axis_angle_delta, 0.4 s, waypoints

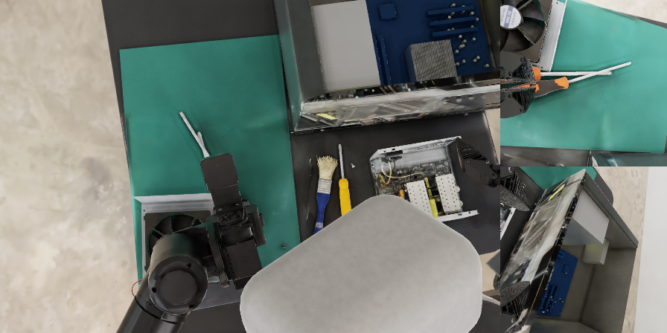R 260 -335 252, 77 22 -60, 26 -96 -2, 92. L 272 56 79, 37 -4 -93, -6 -100 2, 4. Camera 151 62 1157, 16 -5 -99, -32 -95 0

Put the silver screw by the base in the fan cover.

left position: 2.4 7.8 -0.2; rotation: 0.10 -0.06 -0.99 9.6; gripper: 0.0
